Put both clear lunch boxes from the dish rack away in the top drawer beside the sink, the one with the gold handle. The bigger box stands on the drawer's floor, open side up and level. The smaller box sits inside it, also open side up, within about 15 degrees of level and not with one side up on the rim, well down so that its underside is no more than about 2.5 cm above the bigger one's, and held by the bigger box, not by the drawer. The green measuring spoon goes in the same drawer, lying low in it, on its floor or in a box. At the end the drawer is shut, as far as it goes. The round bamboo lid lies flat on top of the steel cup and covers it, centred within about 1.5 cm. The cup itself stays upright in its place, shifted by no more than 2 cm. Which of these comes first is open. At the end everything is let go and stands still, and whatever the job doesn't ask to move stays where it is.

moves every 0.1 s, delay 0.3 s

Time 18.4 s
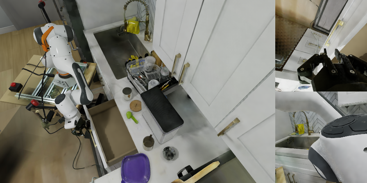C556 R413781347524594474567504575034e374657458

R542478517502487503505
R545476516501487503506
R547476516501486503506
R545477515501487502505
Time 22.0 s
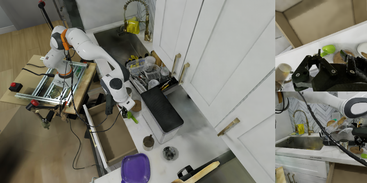C556 R480761379509600501495499600063e393668462

R505500500
hold
hold
hold
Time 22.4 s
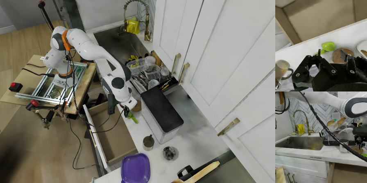C556 R484761379510600501492500600063e394669462

hold
R500499502
R500500502
R500500502
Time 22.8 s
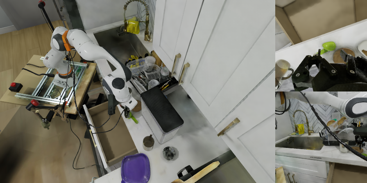C556 R484761379510600501492500600063e394669461

R500499502
R500500502
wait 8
R500508501
R500517502
R501516501
R502519498499500499505
R504519496498500499505
R504518495
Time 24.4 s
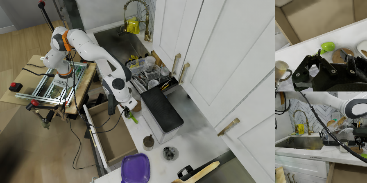C556 R483764381509600503492498600063e394669461

R504517494
R505515494
R505514494
R505513494
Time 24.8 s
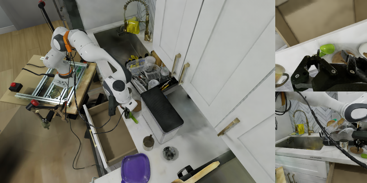C556 R483768381509600503492498600068e395670461

R504513494
R504513493
R504511493
R504508493
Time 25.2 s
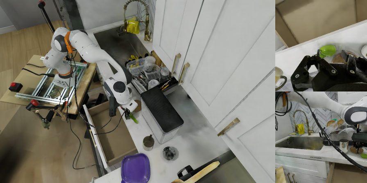C556 R484771381509600503492498600068e396671461

R504506493
R504504493
R503504493
R503504494
